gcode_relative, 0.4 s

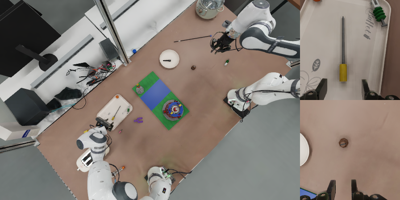R 439 -460 348, -1 15 -99, -91 -41 -5, 25. L 625 505 67, 13 -44 -89, -95 -32 2, 52. Camera 409 205 1181, 10 -9 -99, -68 -74 0

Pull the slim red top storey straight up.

T1 G91 G1 X0.0 Y0.0 Z0.0 A0.0 B0.0 C0.0 S24.6
T2 G91 G1 X3.0 Y-9.5 Z-17.4 A-0.1 B0.0 C0.1 S51.9
